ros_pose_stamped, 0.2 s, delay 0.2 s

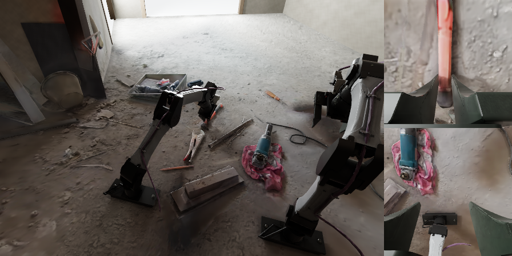R 273 -359 318, 46 0 -89, -2 -100 -1, 87. L 549 122 17, 46 -12 -88, -26 -97 0, 23. Camera -381 -52 790, 72 21 -66, 27 -96 0
right_pose: {position: {x: 0.2730, y: -0.3595, z: 0.3177}, orientation: {x: -0.972, y: 0.011, z: -0.236, w: 0.001}}
right_gripper: {position: 0.0870}
left_pose: {position: {x: 0.5488, y: 0.1216, z: 0.0174}, orientation: {x: 0.961, y: -0.127, z: 0.243, w: 0.031}}
left_gripper: {position: 0.0226}

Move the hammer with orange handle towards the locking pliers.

right_pose: {position: {x: 0.2732, y: -0.3594, z: 0.3179}, orientation: {x: -0.972, y: 0.011, z: -0.236, w: 0.001}}
left_pose: {position: {x: 0.5504, y: 0.1199, z: 0.0348}, orientation: {x: 0.960, y: -0.128, z: 0.248, w: 0.030}}
left_gripper: {position: 0.0000}
